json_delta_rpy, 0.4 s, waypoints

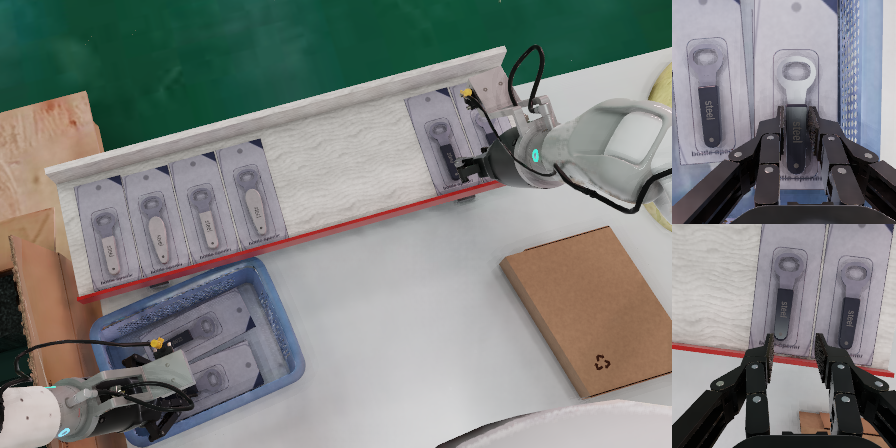R 552 -219 172, 36 7 -93, 14 -99 -2, 34. L 368 259 42, 5 -41 -91, -99 -14 1, 20. Camera 226 73 1201, 27 -7 -96, -27 -96 0

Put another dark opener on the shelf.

{"right": {"position": {"x": -0.2, "y": -46.9, "z": -1.3}, "rotation": {"roll": -0.1, "pitch": -0.8, "yaw": -1.7}}, "left": {"position": {"x": 4.8, "y": 1.4, "z": 59.2}, "rotation": {"roll": 0.2, "pitch": -0.5, "yaw": 0.1}, "grip": 0.00}}
